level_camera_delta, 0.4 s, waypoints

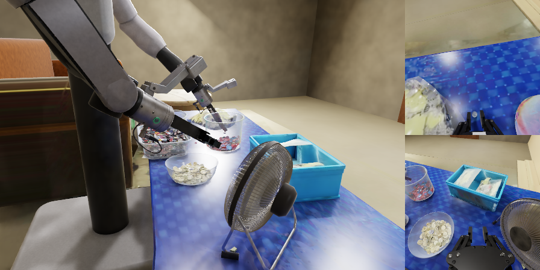R 22 223 596, 68 56 47, 55 2 -83, 22. L 97 368 1163, 54 84 11, 9 7 -99, 20. Camera 396, 0 33 95, 100 0 0

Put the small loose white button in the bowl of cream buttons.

R500500500500500500499 L503498502500500499500
